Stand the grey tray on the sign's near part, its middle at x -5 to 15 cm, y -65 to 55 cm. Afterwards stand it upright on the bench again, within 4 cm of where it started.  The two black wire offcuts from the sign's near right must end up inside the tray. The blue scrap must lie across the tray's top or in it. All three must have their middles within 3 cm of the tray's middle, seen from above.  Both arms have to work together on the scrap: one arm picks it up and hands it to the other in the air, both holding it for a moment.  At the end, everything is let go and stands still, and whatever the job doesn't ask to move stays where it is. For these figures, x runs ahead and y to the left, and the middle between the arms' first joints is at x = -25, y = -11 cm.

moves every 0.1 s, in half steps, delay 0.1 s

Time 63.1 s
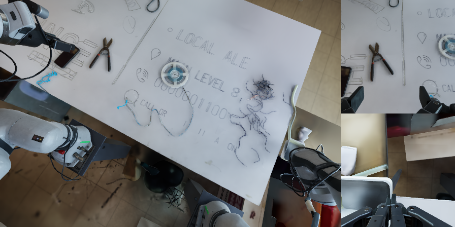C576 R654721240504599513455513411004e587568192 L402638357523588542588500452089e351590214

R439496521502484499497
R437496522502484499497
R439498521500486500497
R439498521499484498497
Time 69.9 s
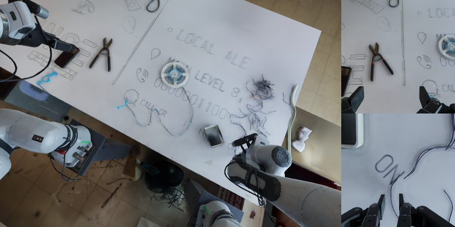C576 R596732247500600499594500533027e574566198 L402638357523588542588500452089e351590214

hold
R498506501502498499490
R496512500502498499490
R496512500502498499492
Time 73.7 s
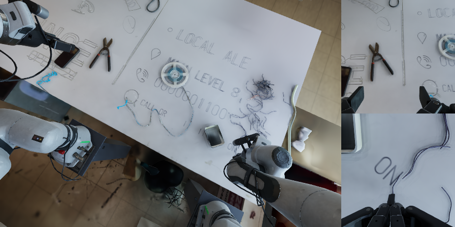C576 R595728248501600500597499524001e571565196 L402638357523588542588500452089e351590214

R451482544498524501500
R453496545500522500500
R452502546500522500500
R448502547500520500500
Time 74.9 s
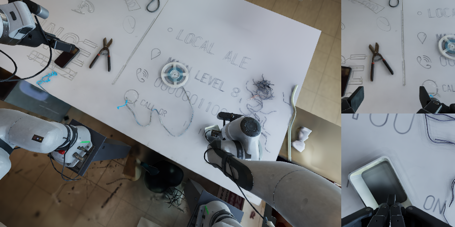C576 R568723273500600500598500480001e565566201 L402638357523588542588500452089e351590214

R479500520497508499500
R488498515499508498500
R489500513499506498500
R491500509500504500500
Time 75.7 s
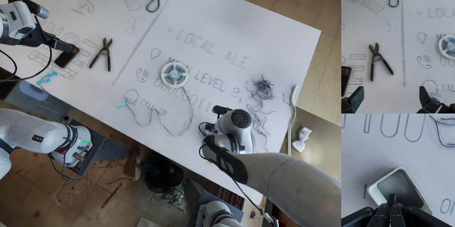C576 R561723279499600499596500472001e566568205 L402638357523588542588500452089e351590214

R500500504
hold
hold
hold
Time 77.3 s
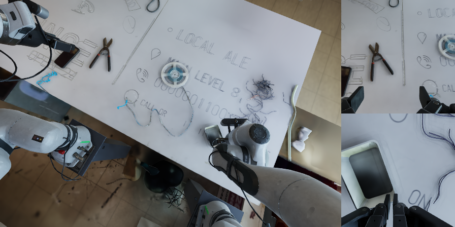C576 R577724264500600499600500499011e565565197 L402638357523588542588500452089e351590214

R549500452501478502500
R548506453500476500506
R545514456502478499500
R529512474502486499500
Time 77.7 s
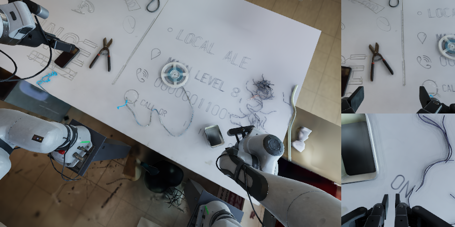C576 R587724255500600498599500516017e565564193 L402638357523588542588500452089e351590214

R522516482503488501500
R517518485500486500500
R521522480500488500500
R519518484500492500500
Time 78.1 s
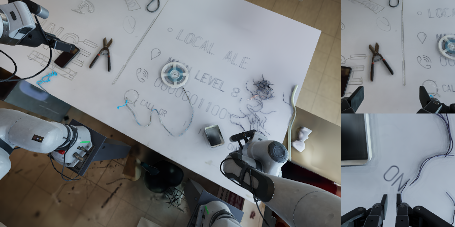C576 R592728251500600499597500526019e569565195 L402638357523588542588500452089e351590214

R511510492
R508508494502494499505
R508510494502494499505
R508512489500496500500
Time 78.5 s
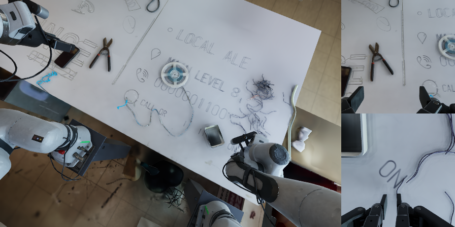C576 R594730249500600499595500530022e572566197 L402638357523588542588500452089e351590214

R509510491500496500500
R508508494502494499500
R508508494
R504506495
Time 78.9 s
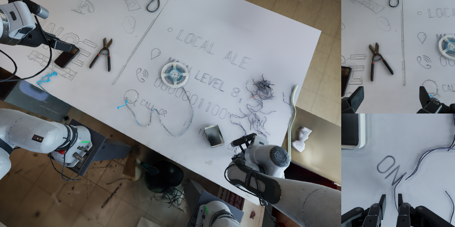C576 R595732247500600499594500533024e575567198 L402638357523588542588500452089e351590214

hold
hold
hold
hold
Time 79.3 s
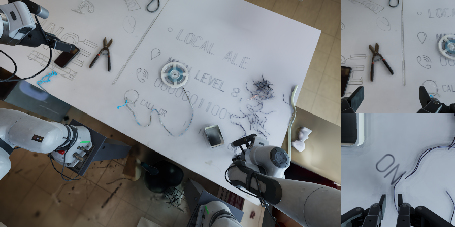C576 R596733247500600499594500534024e576567199 L402638357523588542588500452089e351590214

hold
R503504501500492500492
R504510500500482500492
R504512500498488501495
R503512501
R502506504
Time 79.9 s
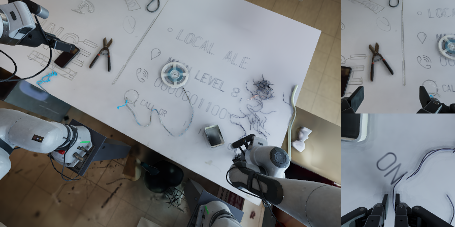C576 R596734247500600499591500541016e577568200 L402638357523588542588500452089e351590214

R500504500
R500504500
R498504501
R498506501
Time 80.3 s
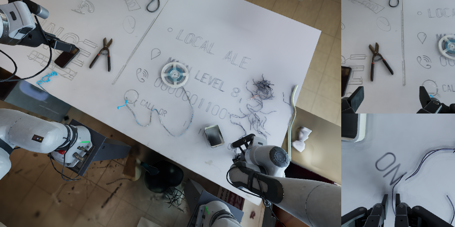C576 R597735247500600498591500541016e578568201 L402638357523588542588500452089e351590214

R501506502
R501506502
R499504503
R500500500
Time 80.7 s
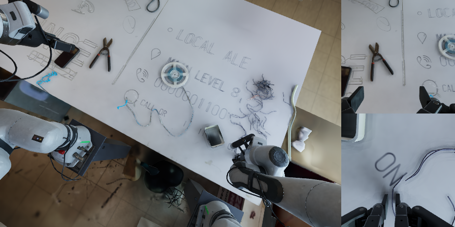C576 R597736247500600498591500541016e579569202 L402638357523588542588500452089e351590214

hold
R500498500
hold
hold
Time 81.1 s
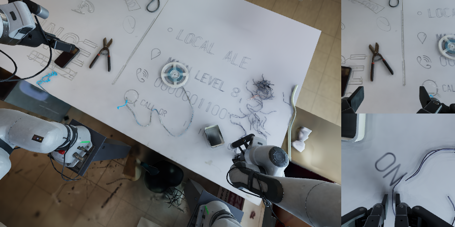C576 R596736247500600498591500541016e579569202 L402638357523588542588500452089e351590214

hold
hold
R499498498500500500484
R500498500500500500484
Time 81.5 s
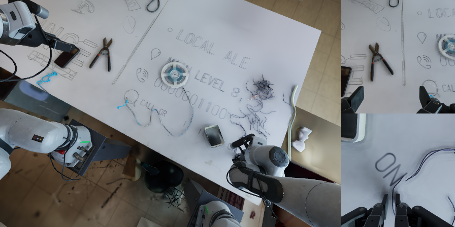C576 R596736247500600498591500541014e578569201 L402638357523588542588500452089e351590214

R500500500500500500488
hold
hold
hold
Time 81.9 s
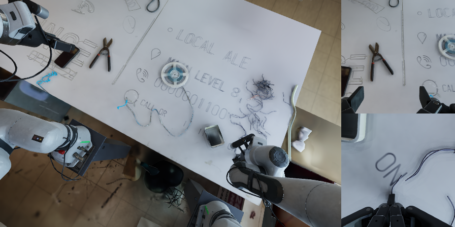C576 R596735247500600499591500541000e578568201 L402638357523588542588500452089e351590214

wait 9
R500500500500500500514
R500500500500500500510
R499500498500500500507
hold
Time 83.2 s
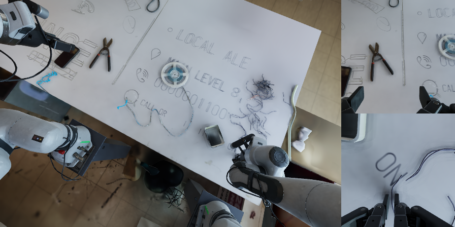C576 R596736247500600498591501541012e578568201 L402638357523588542588500452089e351590214

hold
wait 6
R500500500
R500502500
hold
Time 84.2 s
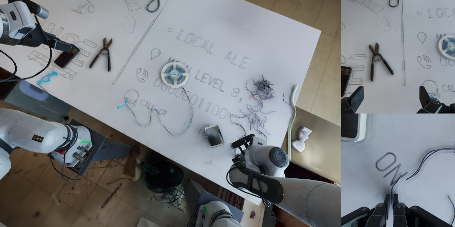C576 R596735247500600499591500541010e578568201 L402638357523588542588500452089e351590214

R500504500
hold
hold
hold
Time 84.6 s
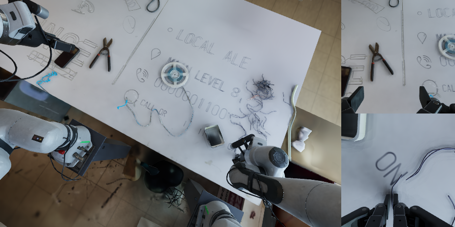C576 R596736247500600499591500541010e578569201 L402638357523588542588500452089e351590214

hold
hold
hold
hold
R501502502
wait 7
R498502501500500500490
R498502501500500500490
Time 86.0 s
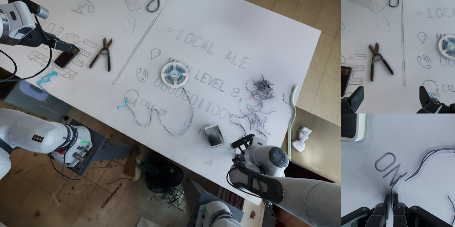C576 R597736247501600499591500541009e579569202 L402638357523588542588500452089e351590214

R498502501500500500493
hold
hold
hold
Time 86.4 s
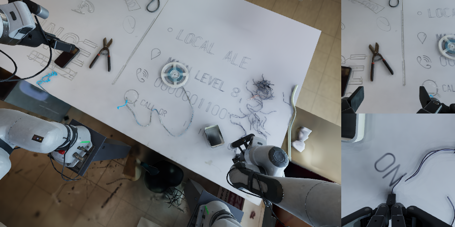C576 R597736247501600499591500541003e577568201 L402638357523588542588500452089e351590214

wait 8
R497472499498510501497
R498444501498520501497
R487430509500524500497
R469440518500528500497
R453474531500526500497
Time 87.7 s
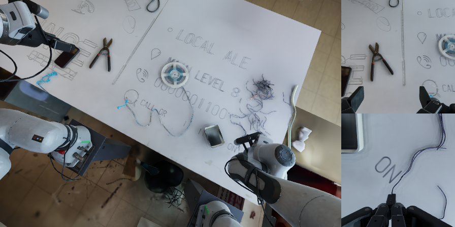C576 R595726249500600499597500526003e569564193 L402638357523588542588500452089e351590214

R457490538498522501497
R456502541498520501497
R456500541500520500497
R453498540500520500497
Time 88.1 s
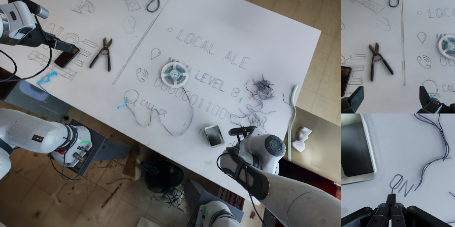C576 R586724257499600499600501509003e565564193 L402638357523588542588500452089e351590214

R452498538500520500497
R454500542498520501497
R456500541499518498497
R456500541499518498497
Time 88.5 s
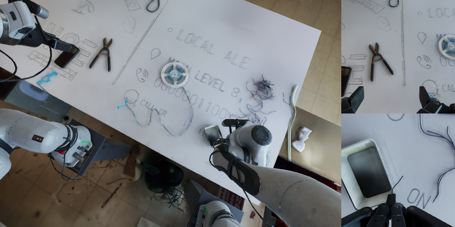C576 R576724266499600499600501494003e566565197 L402638357523588542588500452089e351590214

R459498537500520500497
R475498522498512501497
R480498517498508501497
R480498517499510498497
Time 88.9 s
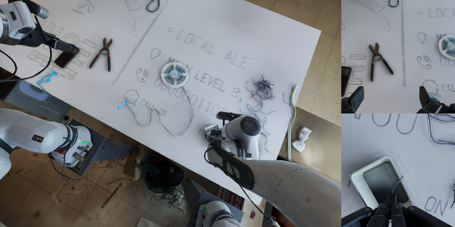C576 R568724272499600499598501482003e567567201 L402638357523588542588500452089e351590214

R475498522499510498497
R481500516499508498497
R489500513500506500497
R489500510500506500497
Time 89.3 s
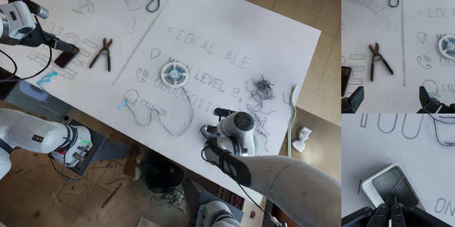C576 R563724276499600499597501476003e567567204 L402638357523588542588500452089e351590214

R492498511
R491498509500504500497
R493498508499506498497
R493498508
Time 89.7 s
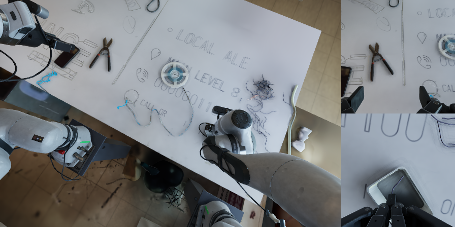C576 R561724278499600499596501472003e567568205 L402638357523588542588500452089e351590214

R496498505
hold
hold
hold
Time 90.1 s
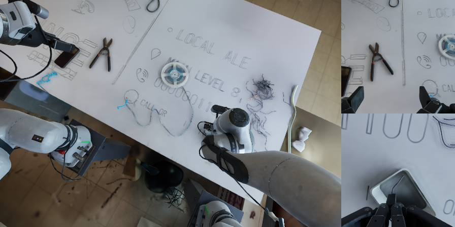C576 R560724279499600499596500471003e567568206 L402638357523588542588500452089e351590214

hold
R502508499 L488512504498502501500
R504516498500502500497 L477526508
R500530500 L463542515496506502500
R498536501 L458548519496508502500
R497532504 L454550520495506503495
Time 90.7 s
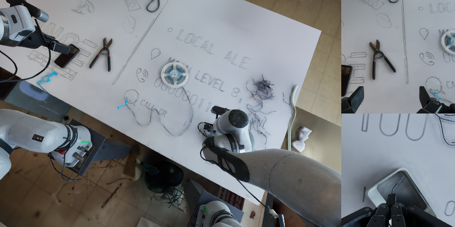C576 R561728279499600499595500470003e569570209 L397644358523589539586500449089e351588215

R500526504 L454548520496506505495
R500516504 L455548517497506504494
R499512503 L456550519496506502500
R499506503500500500514 L455550517496506502500
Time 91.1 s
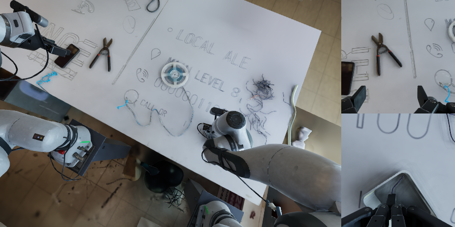C576 R561733279499600499595500470003e571573214 L387655362523591535584500445083e352583220

R499502503500500500514 L454548520495506503500
R499502503500500500513 L453546518496508505495
L453548518496508505495
R498472501 L454548515496506502494
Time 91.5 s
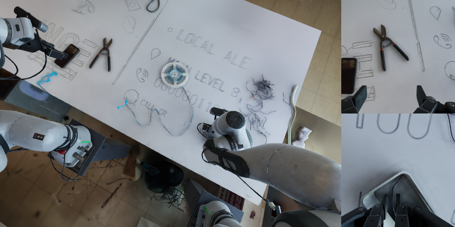C576 R561733279500600499596500471017e570572213 L378665365522593530581500441080e353577228

R498444501 L452548516496506502500
R513426491500492500500 L451546514497506504500
R527434479500486500500 L452546516496506505500
R546470472499488503500 L454546515496508505495
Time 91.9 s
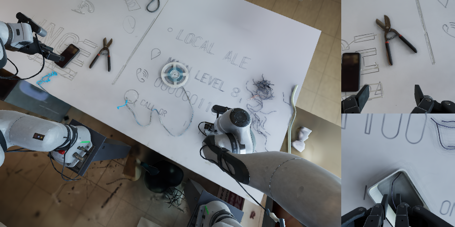C576 R563722279500600499597500474018e567568205 L368675367521594527578500438076e353572237

R554496470498490501500 L452546516495508503495
R557508470500490500500 L453546513496506502494
R558506472503490501500 L452546512497506504500
R559502470501490502500 L454546511497508504500
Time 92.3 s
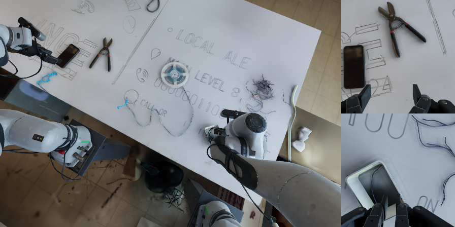C576 R574720273500600498598500482018e566565198 L357685370520595523575500434070e352568249

R559502470500490500500 L451546510495508503500
R558502472500490500500 L449546511495506503500
R557504470502488499500 L448544509497506504500
R559504471502490499500 L449544506497508504493
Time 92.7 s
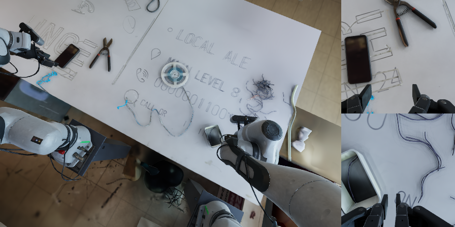C576 R586721267500600498599500490018e567565196 L347695371518597518571500430069e352565262

R559504471500490500500 L448544504496508502493
R559504471500488500500 L447542503496506505492
R559504470500490500500 L447542503496506505500
R557504470500490500500 L446540496497506504500
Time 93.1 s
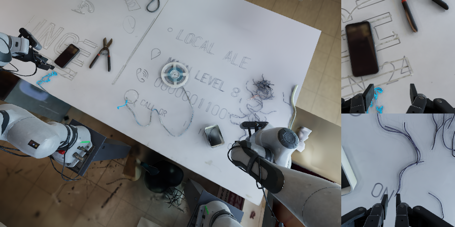C576 R599722261500600498600500497018e570565195 L336704371517598514568499426061e355564276

R558504472500490500500 L442538496497508504500
R559506471501490502500 L450530490497506504500
R535506484501494502500 L467518497e588512583
R535506484502494499500 L467520492498504501500e556518568
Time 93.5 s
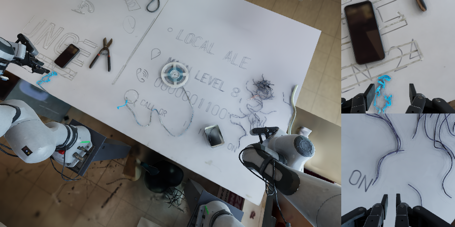C576 R611723254500600498600500504018e573565194 L325711369514598511564500423060e367565293

R541512483502490499505 L449524484498506501494
R561520470500488500505 L439530478497508504494
R556534473501488502500 L445530486497508504493
R544538484500490500500 L450528486497506504500
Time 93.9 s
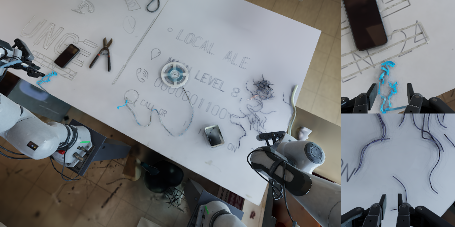C576 R620726250500600498599500511023e579566194 L315716365512599509561500421054e374569306

R524526490 L466518491
R517516493502496499500 L474512493498502501500
R514510497 L473514491498504501500
R514514493500496500500 L468516490
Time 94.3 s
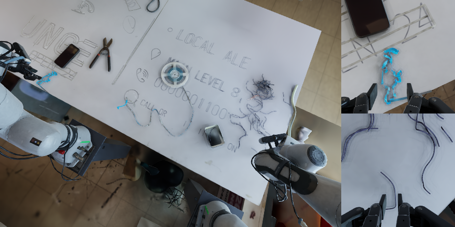C576 R625730248500600499599500515023e585569197 L307720362511599507558499419052e374573313

R512516494 L478514496501502502500
R509508500 L488508499
R503502501 L489508497499502503500
L487506496
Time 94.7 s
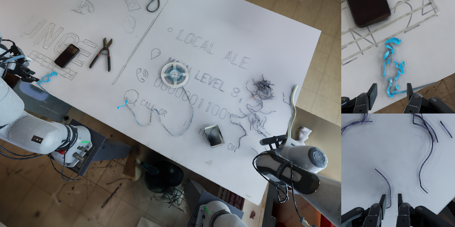C576 R627733246500600498599500517023e588570198 L303723361510599506557500418052e372575317

L484508495
L487506498
L487508498500502500500
L488506499
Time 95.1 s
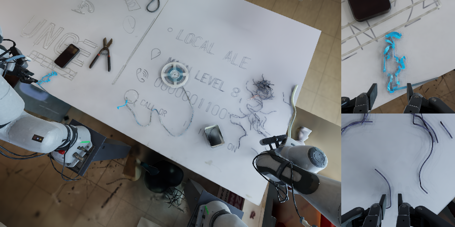C576 R627733247500600498599500517023e588571198 L300724360509599506557500418052e372576318

L493504499
hold
hold
hold
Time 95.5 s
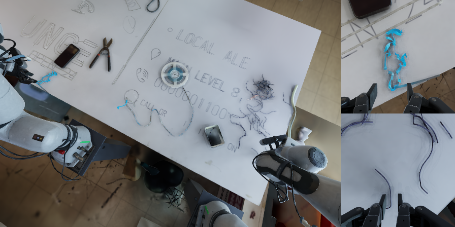C576 R627733247500600498599500517023e588571198 L299724360509599506556500417052e371577319

R497504499500498500493
R495510498502498499493
R495510498502498499495
R499510498
R502508499
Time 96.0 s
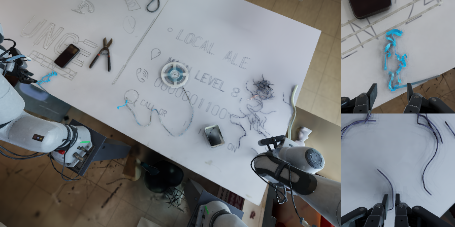C576 R626734246500600499598500518016e589571199 L299724360509599506556500417052e371577319

R503508501
R503508501
R503504501
R503504501
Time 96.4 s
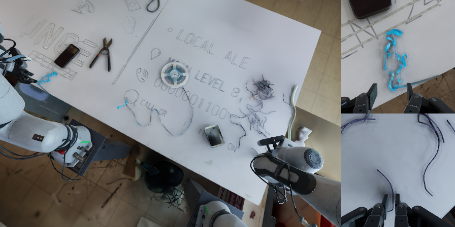C576 R626735246500600499598500518016e590572199 L299724360509599506556500417052e371577319

R503504501
R503506501
R503506501
R503506501
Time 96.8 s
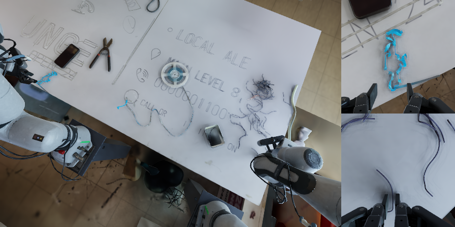C576 R626736246500600499598500518016e590572200 L299724360509599506556500417052e371577319

R503504501
R503506501
R503506501
R500500500
hold
